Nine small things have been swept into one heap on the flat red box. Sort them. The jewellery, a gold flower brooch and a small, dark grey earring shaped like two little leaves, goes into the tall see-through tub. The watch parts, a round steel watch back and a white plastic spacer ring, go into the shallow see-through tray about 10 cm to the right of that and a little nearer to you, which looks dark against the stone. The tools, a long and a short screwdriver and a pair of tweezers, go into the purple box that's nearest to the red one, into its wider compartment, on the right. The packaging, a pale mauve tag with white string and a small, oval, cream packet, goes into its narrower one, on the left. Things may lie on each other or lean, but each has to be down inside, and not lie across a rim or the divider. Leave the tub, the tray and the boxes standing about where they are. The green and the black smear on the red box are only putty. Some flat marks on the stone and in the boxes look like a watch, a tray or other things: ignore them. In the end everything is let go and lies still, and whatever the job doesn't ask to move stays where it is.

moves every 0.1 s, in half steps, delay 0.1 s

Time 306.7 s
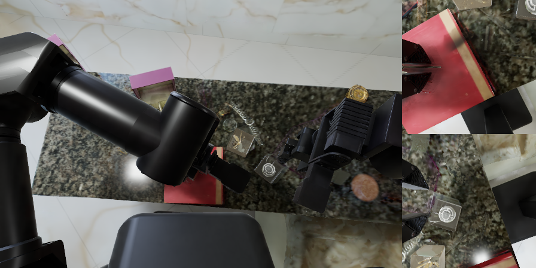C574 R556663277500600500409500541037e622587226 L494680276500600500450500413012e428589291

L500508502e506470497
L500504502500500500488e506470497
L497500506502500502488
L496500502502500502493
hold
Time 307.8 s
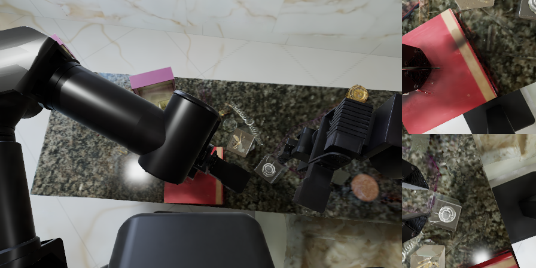C574 R556663277500600500409500541037e622587226 L494679275500600499450499413003e428583290

L499466512
L501468508
L502468502
L502468502e496450482
L502468502e496446480
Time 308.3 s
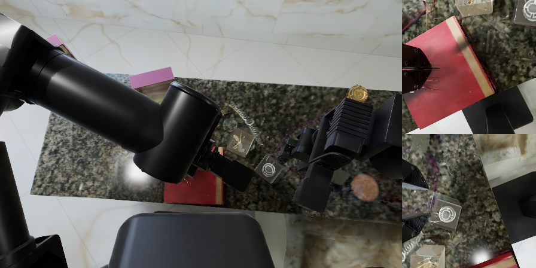C574 R556663277500600500409500541037e622587226 L494672275500600499450499413003e428573287

L499466508
L502468504
L504480502500546498498
L502492502500592498498e451460473
L485500496500618502498e442462470
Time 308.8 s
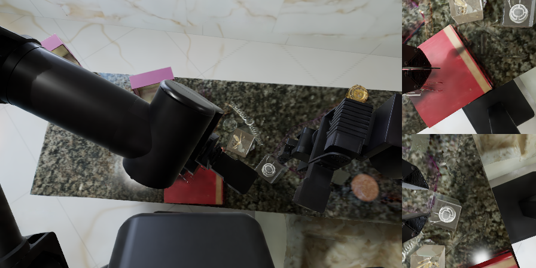C574 R556663277500600500409500541037e622587226 L497666277503600500429502429003e425565284

L476500499503626506498e447478475
L472502501503582506498e466490486
L476504505503532506498
L492500505
hold
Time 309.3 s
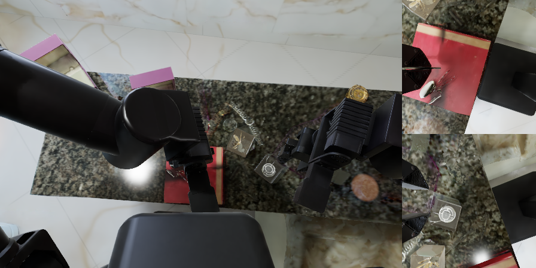C574 R556663277500600500409500541037e622587226 L494666276500600500403500476002e417562280

hold
hold
L507498513500500496498e492508503
L516492555497500492498e475530509
L506494608497498490498e455556513
L471506646497494492498e441574512
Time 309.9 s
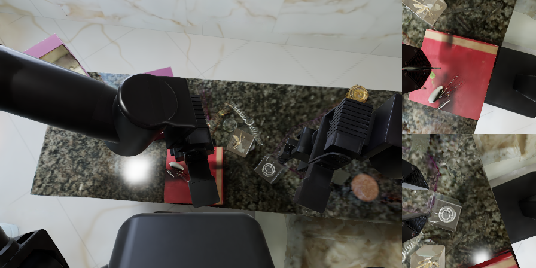C574 R556663277500600500409500541037e622587226 L496664288504600500402504479003e413566281

L424526653498490500498e438578507
L398540634499488508498e448570500
L416536581499490508498e466548498
L463520530498494502498e484522500
L492508503
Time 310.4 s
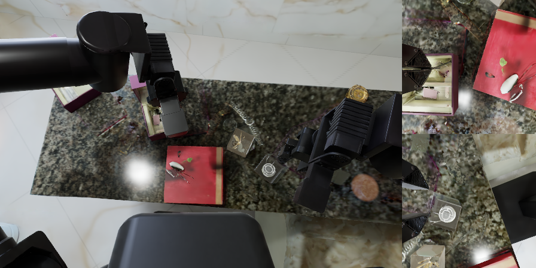C574 R556663277500600500409500541037e622587226 L478670314501600500404501473003e403579282

hold
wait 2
L498512500
L500522500
L500526498
L500526498
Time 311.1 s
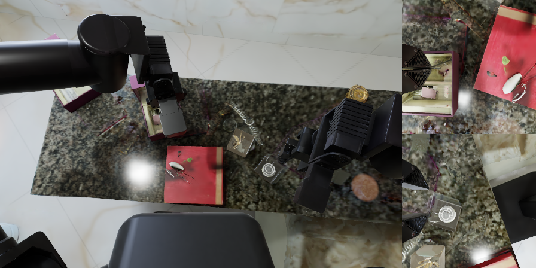C574 R556663277500600500409500541037e622587226 L478673314501600500404501473003e403581282

L500528500
L500530500
L500524498
L500516498
L500508500500500502514
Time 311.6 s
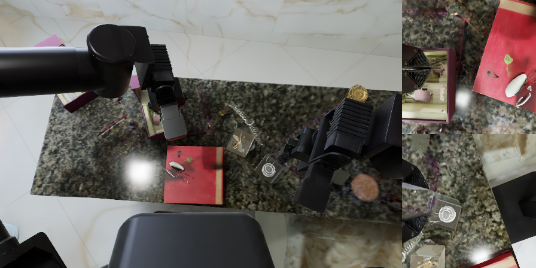C574 R556663277500600500409500541037e622587226 L478679314501600500404501473003e404583283

L500504500500500502507
hold
hold
hold
hold
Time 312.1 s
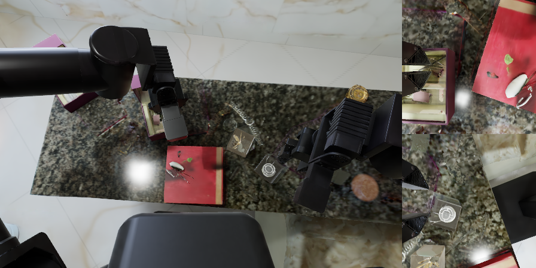C574 R556663277500600500409500541037e622587226 L478679314500600500404500473008e404583284

L500496500
L500490500
L500480502
L502472502
L502468502
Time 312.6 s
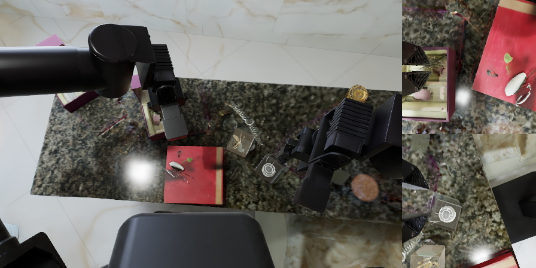C574 R556663277500600500409500541037e622587226 L478677314499600500404499473008e404582283

L502466500
L504466500
L504466502
L502466502502500498540
L502464502502500498540
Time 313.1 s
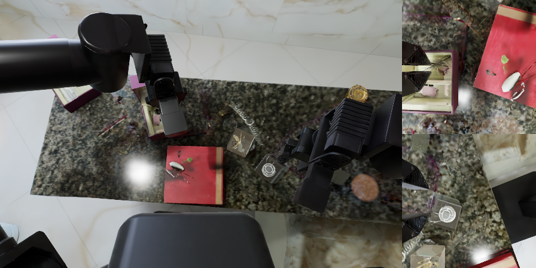C574 R556663277500600500409500541037e622587226 L478670314500600500404500473018e403580282

L502476500500500498532
L504490500500502498514
L502496500500500500505
L502496502
hold
